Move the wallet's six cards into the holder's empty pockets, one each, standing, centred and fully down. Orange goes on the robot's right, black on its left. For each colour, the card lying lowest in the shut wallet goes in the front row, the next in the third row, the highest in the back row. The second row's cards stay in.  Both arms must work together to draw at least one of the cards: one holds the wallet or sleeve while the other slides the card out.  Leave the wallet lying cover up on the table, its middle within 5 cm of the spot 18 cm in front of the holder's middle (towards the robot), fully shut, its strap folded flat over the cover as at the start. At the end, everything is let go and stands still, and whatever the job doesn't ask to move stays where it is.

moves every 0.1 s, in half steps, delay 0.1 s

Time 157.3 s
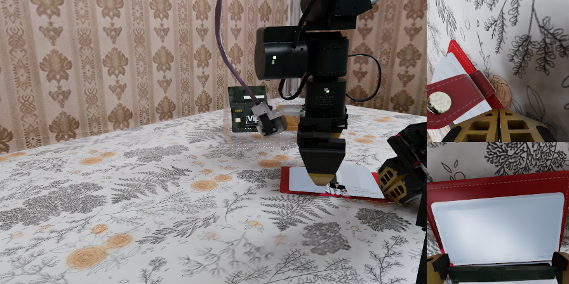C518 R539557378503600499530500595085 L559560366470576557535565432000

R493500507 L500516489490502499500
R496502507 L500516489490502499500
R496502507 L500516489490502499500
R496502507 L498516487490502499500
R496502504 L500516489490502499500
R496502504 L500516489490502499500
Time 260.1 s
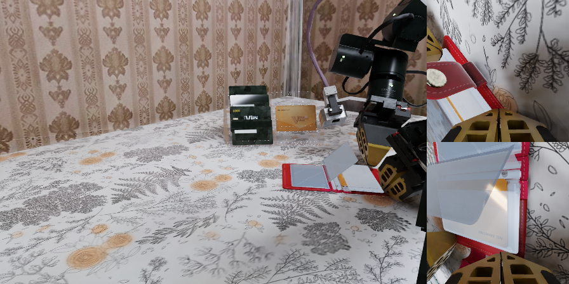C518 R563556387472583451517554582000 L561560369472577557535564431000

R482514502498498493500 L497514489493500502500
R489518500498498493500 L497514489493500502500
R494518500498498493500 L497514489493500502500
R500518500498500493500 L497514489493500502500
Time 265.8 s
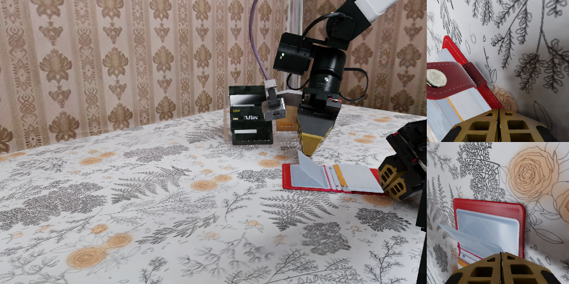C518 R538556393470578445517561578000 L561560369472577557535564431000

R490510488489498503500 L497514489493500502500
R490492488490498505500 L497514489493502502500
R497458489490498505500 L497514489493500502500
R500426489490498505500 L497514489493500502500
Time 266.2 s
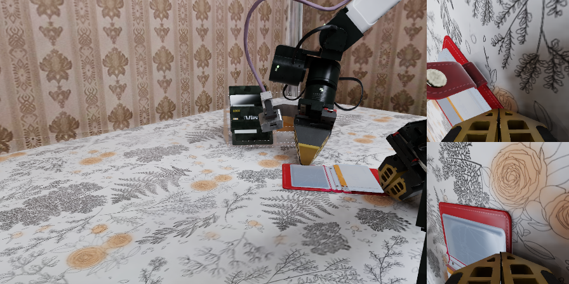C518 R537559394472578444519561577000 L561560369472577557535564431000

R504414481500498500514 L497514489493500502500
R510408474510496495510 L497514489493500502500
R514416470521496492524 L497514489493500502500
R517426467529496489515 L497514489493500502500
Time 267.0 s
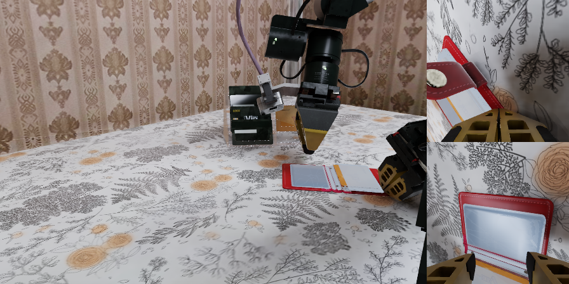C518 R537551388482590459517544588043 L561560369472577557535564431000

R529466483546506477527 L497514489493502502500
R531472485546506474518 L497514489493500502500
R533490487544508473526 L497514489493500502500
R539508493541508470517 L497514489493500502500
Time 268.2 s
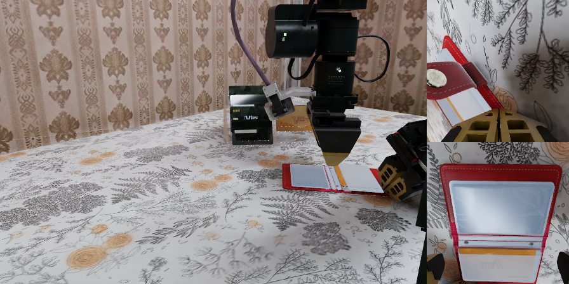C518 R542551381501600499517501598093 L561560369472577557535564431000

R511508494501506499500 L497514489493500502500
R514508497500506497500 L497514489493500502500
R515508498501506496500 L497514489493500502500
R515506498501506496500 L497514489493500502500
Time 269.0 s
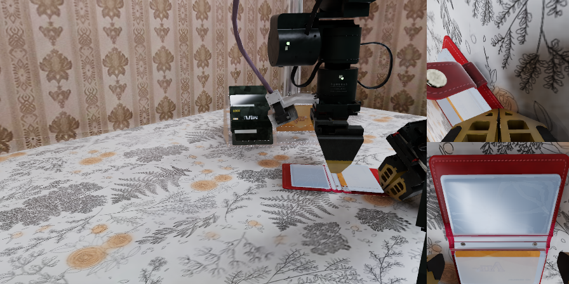C518 R544553381502600500519500598093 L561560369472577557535564431000

R500492497 L497514489493500502500
R500492500 L497514489493500502500
R500492500 L497514489493500502500
R500492500 L497514489493500502500
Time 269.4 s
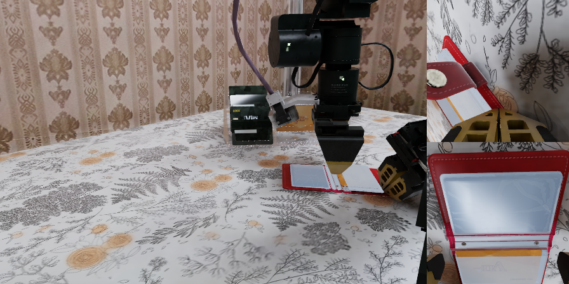C518 R544553381503600500520499598093 L561560369472577557535564431000

R500492500 L497514489493502502500
R500494500 L497514489493502502500
R500494500 L497514489493500502500
R499492499 L497514489493500502500
R497492500 L497514489493500502500
R497492500 L497514489493500502500
R497492500 L497514489493500502500
R497492500 L497514489493500502500
R497494500 L497514489493500502500
L497514489493500502500
L497514489493500502500
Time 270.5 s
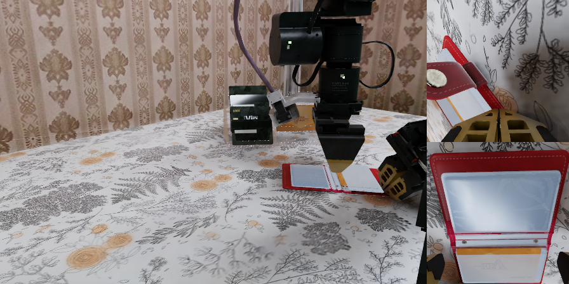C518 R544552381502600500521500598093 L561560369472577557534564431000

L497514489493500502500
R504506498 L497514489493500502500
R507514498 L497514489493500502500
R507514498 L497514489493500502500
R507518495 L497514489493500502500
R505520494499502501500 L497514489493500502500
R508522494 L497514489493500502500
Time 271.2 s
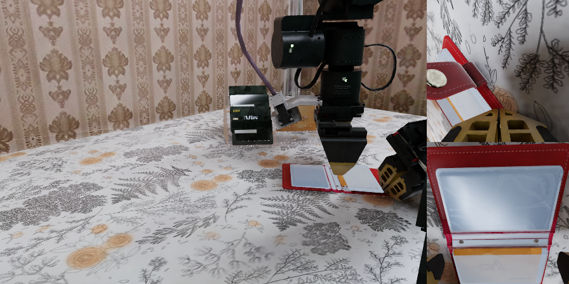C518 R545554381503600500521500598093 L561560369472577557534564431000

R505520494 L497514489493500502500
R501518493 L497514489493500502500
R497516492 L497514489493500502500
R498518493 L497514489493500502500
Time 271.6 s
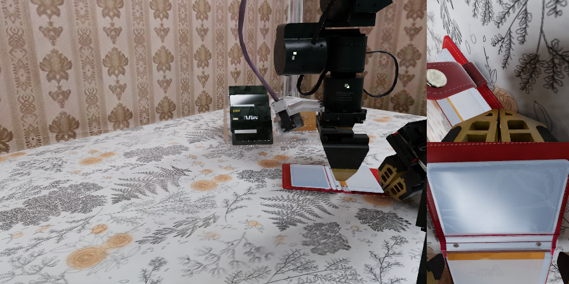C518 R546556381503600500521500598093 L561560369472577557534564431000

R500516494 L497514489493500502500
R503514494 L497514489493500502500
R504514496 L497514489493500502500
R504512496 L497514489493500502500
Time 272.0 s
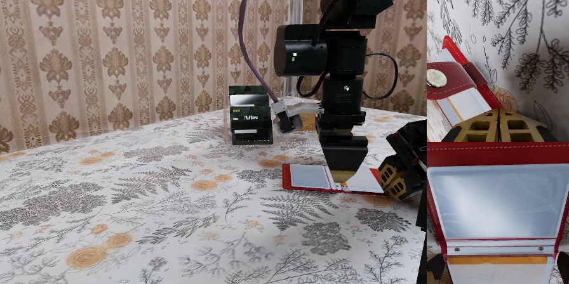C518 R546556381501600500521500598093 L561560369472577557534564431000

R504512496 L497514489493500502500
R504512496 L497514489493500502500
R504510496 L497514489493500502500
R501508496 L497514489493500502500
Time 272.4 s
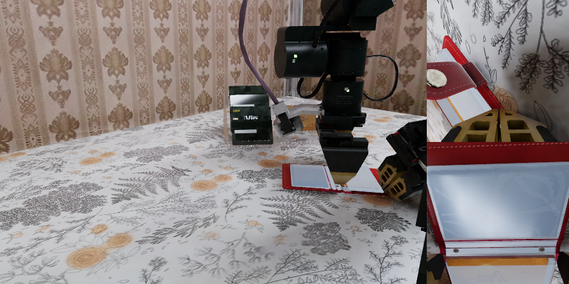C518 R546557381501600500521500598093 L561560369472577557534564431000

R500506497 L497514489493500502500
R500504500 L497514489493500502500
R501504501 L497514489493500502500
R501504501 L497514489493500502500
R501504501 L497514489493500502500
R501504501 L497514489493500502500
R501504501 L497514489493500502500
R501504501 L497514489493500502500
R501504501 L497514489493500502500
R501504501 L497514489493500502500
R501504501 L497514489493500502500
R501504501 L497514489493500502500
R501504501 L497514489493500502500
R501504501 L497514489493500502500
R503504500 L497514489493500502500
R501504499 L497514489493500502500
R503504500 L497514489493500502500
R501504501 L497514489493500502500
R500506500 L497514489493500502500
R500506500 L497514489493500502500
R500506500 L497514489493500502500
R500506500 L497514489493500502500
R500506500 L497514489493500502500
R500506500 L497514489493500502500
R500506500 L497514489493500502500
R500506500 L497514489493500502500
R500504500 L497514489493500502500
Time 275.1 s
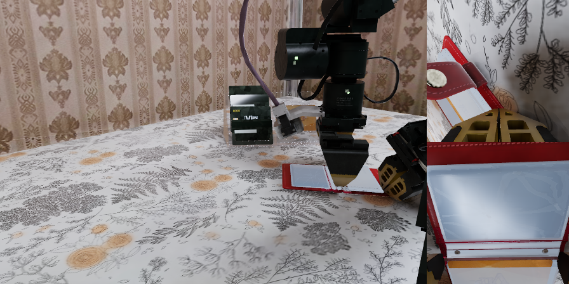C518 R546558380501600500521500598093 L561560369472577557534564431000

L497514489493500502500
L497514489493500502500
L497514489493500502500
R500500500500500500495 L497514489493500502500
R500500500500500500495 L497514489493500502500
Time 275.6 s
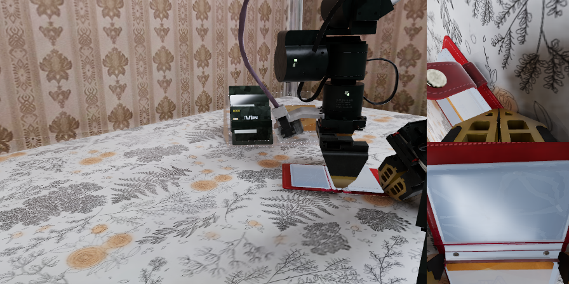C518 R546558380502600500521500598093 L561560369472577557534564431000

R500500500500500500495 L497514489493500502500
L497514489493500502500
L497514489493500502500
L497514489493500502500
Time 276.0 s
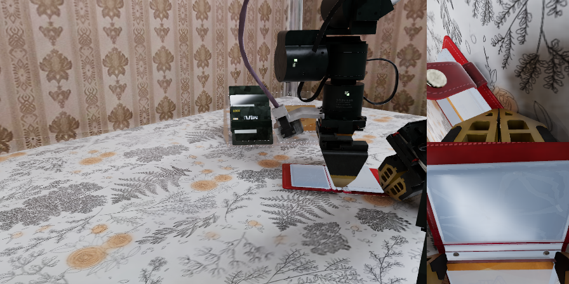C518 R546558380502600500521500598088 L561560369472577557534564431000

L497514489493500502500
L497514489493500502500
R500500500500500500495 L497514489493500502500
R500500500500500500495 L497514489493500502500
R500500500500500500495 L497514489493500502500
R500500500500500500495 L497514489493500502500
L497514489493500502500
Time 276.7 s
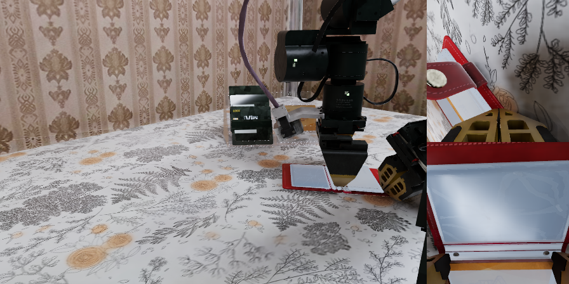C518 R546558380502600500521500598082 L561560369472577557534564431000

L497514489493500502500
L497514489493500502500
L497514489493500502500
L497514489493500502500
L497514489493500502500
L497514489493500502500
L497514489493500502500
L497514489493500502500
L497514489493500502500
L497514489493500502500
L497514489493500502500
L497514489493500502500
R500500500500500500506 L497514489493500502500
R500500500500500500506 L497514489493500502500
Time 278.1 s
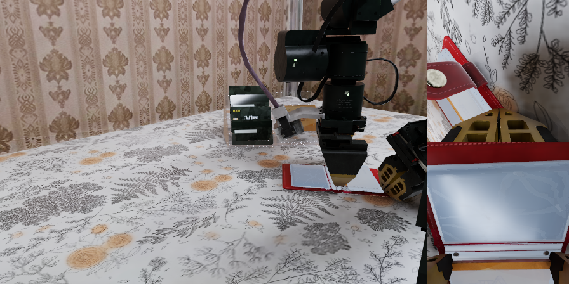C518 R546558380502600500521500598079 L561560369472577557534564431000

L497514489493500502500
L497514489493500502500
L497514489493500502500
L497514489493500502500
R500500500500500500508 L497514489493500502500
R500500500500500500508 L497514489493500502500
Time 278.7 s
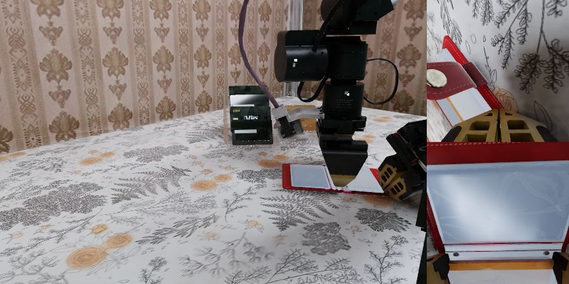C518 R546558380502600500521500598084 L561560369472577557534564431000

R500500500500500500505 L497514489493500502500
L497514489493500502500
L497514489493500502500
L497514489493500502500
L497514489493500502500
R500502500 L497514489493500502500
L497514489493500502500
L497514489493500502500
L497514489493500502500
L497514489493500502500
L497514489493500502500
L497514489493500502500
L497514489493500502500
L497514489493500502500
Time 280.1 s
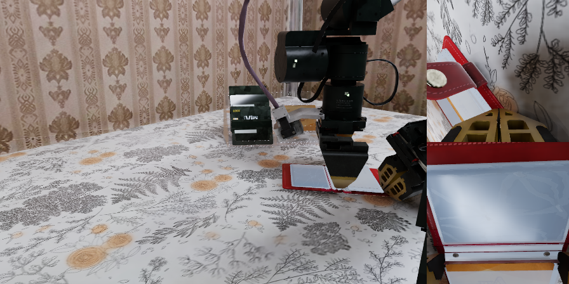C518 R546559380502600500521500598092 L561560369472577557534564431000

R500500500500500500495 L497514489493500502500
R500500500500500500495 L497514489493500502500
R500500500501500499495 L497514489493500502500
L497514489493500502500
L497514489493500502500
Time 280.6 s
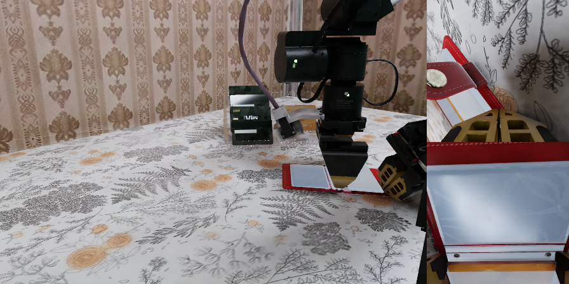C518 R546559380501600499521500598087 L561560369472577557534564431000

L497514489493500502500
L497514489493500502500
L497514489493500502500
R500498500500500500495 L497514489493500502500
R500498500500500500495 L497514489493500502500
R500496500501500501495 L497514489493500502500
R500496500501500501495 L497514489493500502500
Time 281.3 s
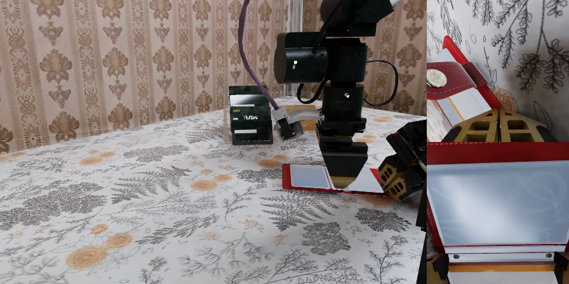C518 R546559380502600499521500598085 L561560369472577557534564431000

R500496500500500500495 L497514489493500502500
R500498500500500500508 L497514489493500502500
L497514489493500502500
L497514489493500502500
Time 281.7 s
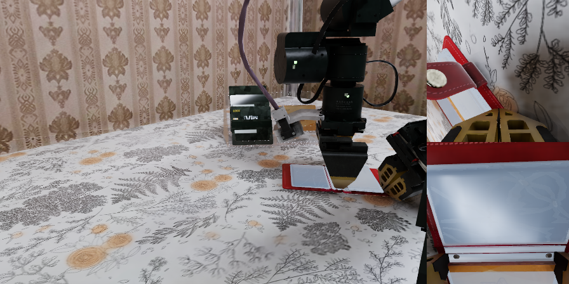C518 R546559380502600499521500598085 L561560369472577557534564431000

L497514489493500502500
L497514489493500502500
L497514489493500502500
L497514489493500502500
L497514489493500502500
R496496502 L497514489493500502500
R493494502 L497514489493500502500
R489494503 L497514489493500502500
R487496505 L497514489493500502500
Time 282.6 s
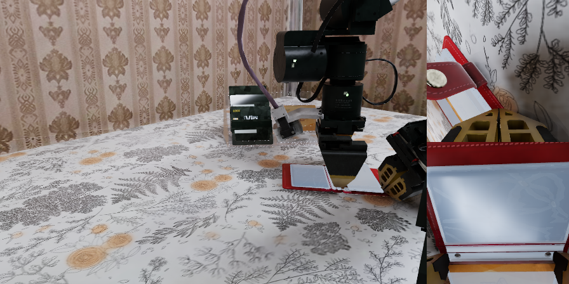C518 R546558380502600499521500598085 L561560369472577557534564431000

R485498505 L497514489493500502500
R483498503 L497514489493500502500
R485500502 L497514489493500502500
R485500502 L497514489493500502500
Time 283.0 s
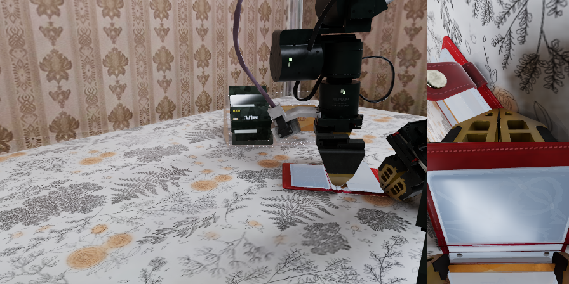C518 R545558380504600500521499598085 L561560369472577557534564431000

R486502501 L497514489493500502500
R486502501 L497514489493500502500
R487502499 L497514489493500502500
R489502500 L497514489493500502500
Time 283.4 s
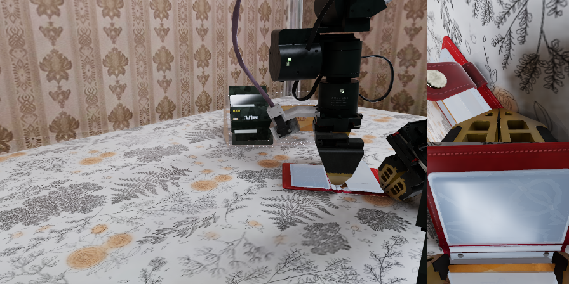C518 R545557380504600500521499598085 L561560369472577557534564431000

R489502500 L497514489493500502500
R489502500 L497514489493500502500
R489502500 L497514489493500502500
R489502500 L497514489493500502500
R490502499 L497514489493500502500
R493502499 L497514489493500502500
R494502500 L497514489493500502500
R494502500 L497514489493500502500
R494502500 L497514489493500502500
R496502502 L497514489493500502500
R496502502 L497514489493500502500
R497502500 L497514489493500502500
R497502500 L497514489493500502500
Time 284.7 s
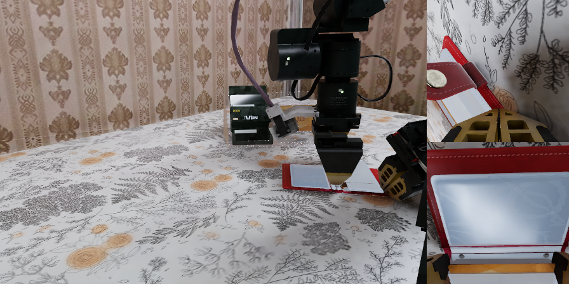C518 R544557380504600499521500598085 L561560369472577557534564431000

L497514489493500502500
R507498498 L497514489493500502500
R511496497 L497514489493500502500
R511496497 L497514489493500502500
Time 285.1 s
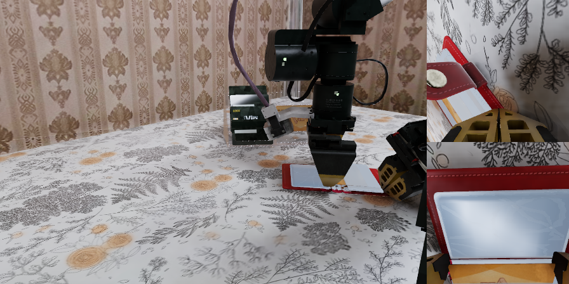C518 R542558380500600500521500598085 L561560369472577557534564431000

R511496497 L497514489493500502500
R511496500 L497514489493500502500
R511496500501500496514 L497514489493500502500
R510496501 L497514489493500502500
R510496501501500496496 L497514489493500502500
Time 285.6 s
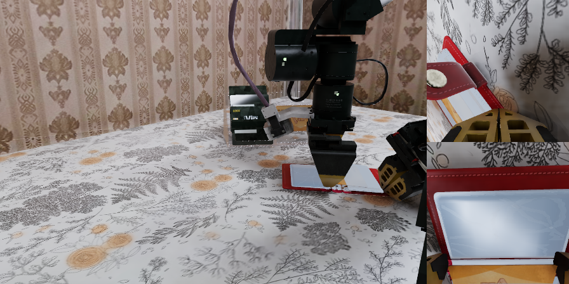C518 R542558380500600500521500598090 L561560369472577557534564431000

R509496503500500497492 L497514489493500502500
R507496501 L497514489493500502500
R506496500 L497514489493500502500
R504496498 L497514489493500502500
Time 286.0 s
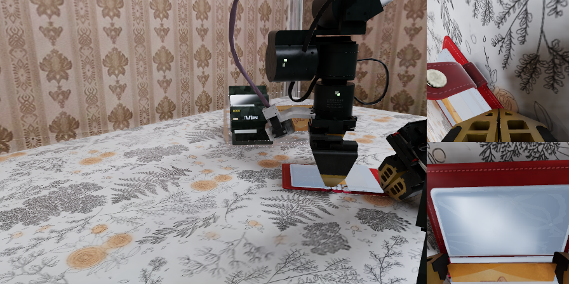C518 R543558380501600500521500598086 L561560369472577557534564431000

R504496501 L497514489493500502500
R504496501501500499507 L497514489493500502500
R504496501501500499507 L497514489493500502500
R503496500 L497514489493500502500
R497496500 L497514489493500502500
R494496500 L497514489493500502500
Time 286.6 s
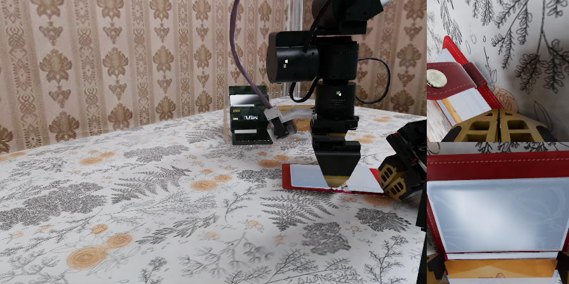C518 R544558381503600500521499598091 L561560369472577557534564431000

R494496500 L497514489493500502500
R494496500 L497514489493500502500
R496496499 L497514489493500502500
R496496499 L497514489493500502500
R494496500 L497514489493500502500
R494496500 L497514489493500502500
R494496500 L497514489493500502500
R496496499 L497514489493500502500
R494496500 L497514489493500502500
R494498500 L497514489493500502500
R496498502 L497514489493500502500
L497514489493500502500
L497514489493500502500
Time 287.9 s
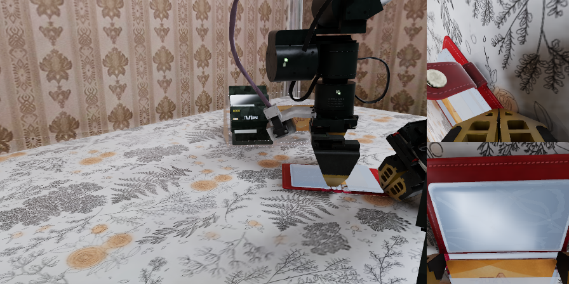C518 R543558380503600500521500598091 L561560369472577557534564431000

L497514489493500502500
R497502500 L497514489493500502500
R497502500 L497514489493500502500
R494502500 L497514489493500502500
R494504500 L497514489493500502500
R494504500 L497514489493500502500
R497506500 L497514489493500502500
R499508501500500500495 L497514489493500502500
R499508501500500500495 L497514489493500502500
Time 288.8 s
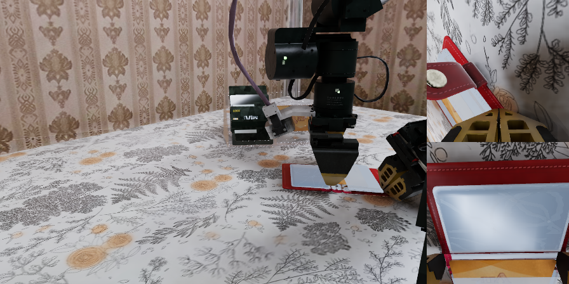C518 R543557380502600500521500598091 L561560369472577557534564431000

R500508500500500500495 L497514489493500502500
R500508500 L497514489493500502500
R500508500 L497514489493500502500
R500508500 L497514489493500502500
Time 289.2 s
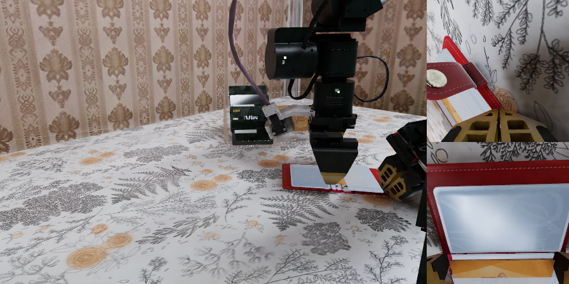C518 R543557380502600500521500598086 L561560369472577557534564431000

R500508500 L497514489493500502500
R503508500 L497514489493500502500
R504508501500500497495 L497514489493500502500
R504508501500500497495 L497514489493500502500
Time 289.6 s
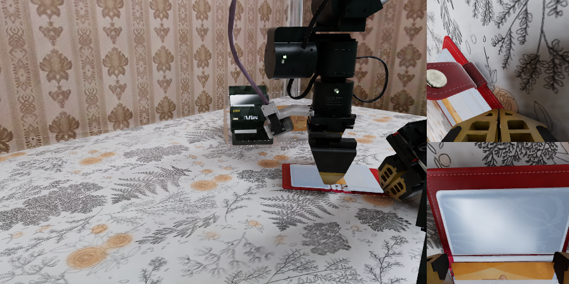C518 R542557380501600500521500598085 L561560369472577557534564431000

R506506500500500497495 L497514489493500502500
R506506500 L497514489493500502500
R506506500 L497514489493500502500
R506506500 L497514489493500502500
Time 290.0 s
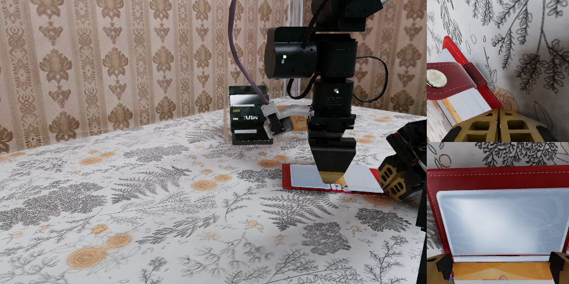C518 R542557380501600500521500598080 L561560369472577557534564431000

R506506500 L497514489493500502500
R506506500 L497514489493500502500
R503504500 L497514489493500502500
R503504500 L497514489493500502500
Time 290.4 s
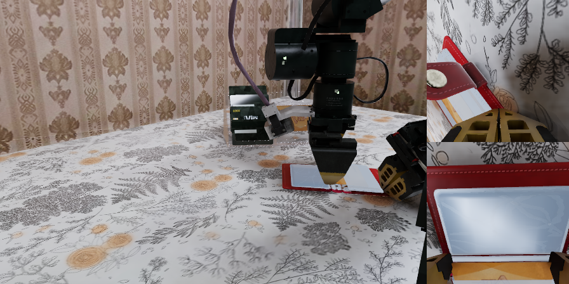C518 R542558380501600500521500598080 L561560369472577557534564431000

L497514489493500502500
L497514489493500502500
L497514489493500502500
L497514489493500502500
L497514489493500502500
L497514489493500502500
R500502500500500500504 L497514489493500502500
L497514489493500502500
L497514489493500502500
L497514489493500502500
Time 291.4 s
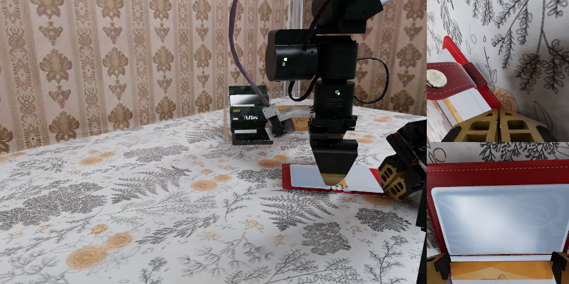C518 R543558380502600500521500598083 L561560369472577557534564431000

L497514489493500502500
L497514489493500502500
R499500499500500500506 L497514489493500502500
R499500499500500500506 L497514489493500502500
L497514489493500502500
L497514489493500502500
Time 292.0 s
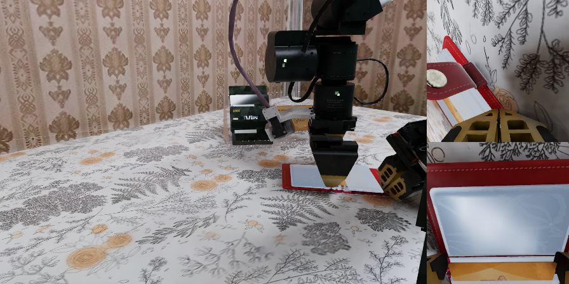C518 R543558380502600500521500598088 L561560369472577557534564431000

L497514489493500502500
L497514489493500502500
R497496500500500500506 L497514489493500502500
R499496501500500500506 L497514489493502502500
L497514489493500502500
R497496500 L497514489493500502500
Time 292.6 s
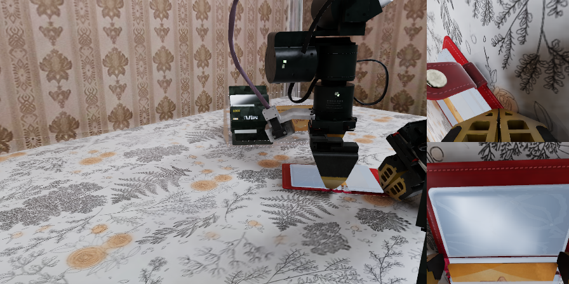C518 R543559380502600500521500598093 L561560369472577557534564431000

R499496499 L497514489493500502500
R499496499 L497514489493500502500
R497498500 L497514489493500502500
L497514489493500502500
R500502500 L497514489493500502500
R503504500 L497514489493500502500
R503504500 L497514489493500502500
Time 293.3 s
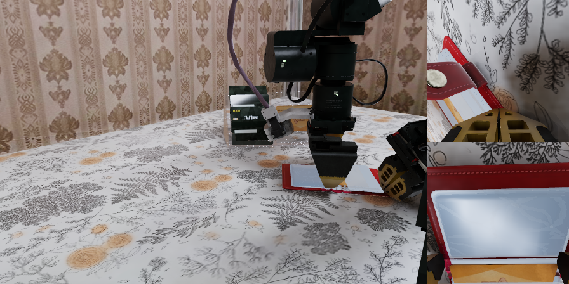C518 R542559380502600500521500598093 L561560369472577557534564431000

R503504500 L497514489493500502500
R503504500 L497514489493500502500
R503504500 L497514489493500502500
R501504501 L497514489493500502500
R501504501 L497514489493502502500
R503504500 L497514489493500502500
L497514489493500502500
L497514489493500502500
L497514489493500502500
R501502501500500500495 L497514489493500502500
R501502501500500500495 L497514489493500502500
R501502501500500500495 L497514489493500502500
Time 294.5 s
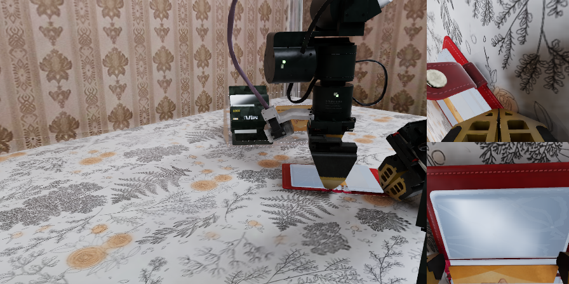C518 R542559380502600500521500598091 L561560369472577557534564431000

R503502500500500500495 L497514489493500502500
R503502500500500500495 L497514489493500502500
R501502501500500500495 L497514489493500502500
R499498501500500500495 L497514489493500502500
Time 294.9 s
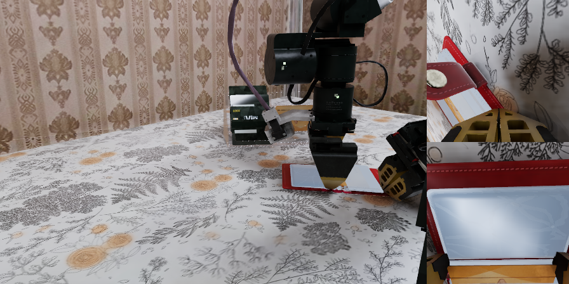C518 R543559380502600500521500598085 L561560369472577557534564431000

R500498500500500500495 L497514489493500502500
R500498500500500500495 L497514489493500502500
R500498500500500500508 L497514489493500502500
L497514489493500502500
